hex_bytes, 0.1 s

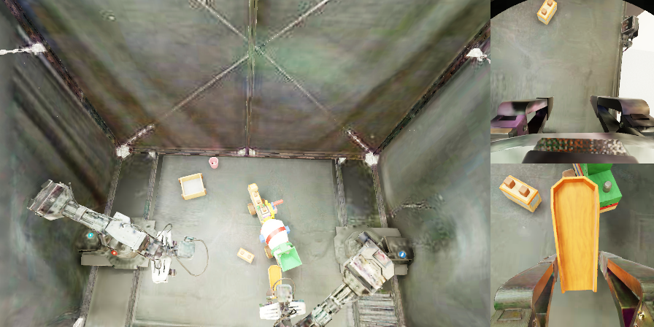R 130 1141 53, -8 71 70, 99 1 10, 39. L -217 1014 124, 27 95 -13, 5 -15 -99, 51. Camera 1244, 1 90 44, 100 -2 0

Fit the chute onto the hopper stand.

803805807800800800FFF800800800800800800000
